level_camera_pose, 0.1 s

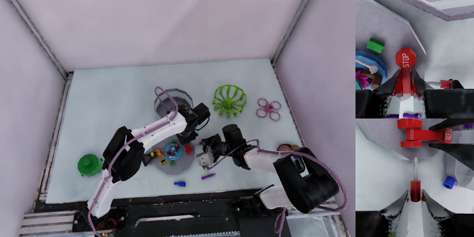R 101 887 377, -75 59 29, -33 -72 61, 12. L 20 878 380, -13 96 25, 88 -1 47, 11. Camera 923, -1 87 49, 100 1 0
R525722344425559529467428561012 L505720345487596525588499547011

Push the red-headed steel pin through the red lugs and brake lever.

R525722342421556524468429562000 L505720345487596525588499547000
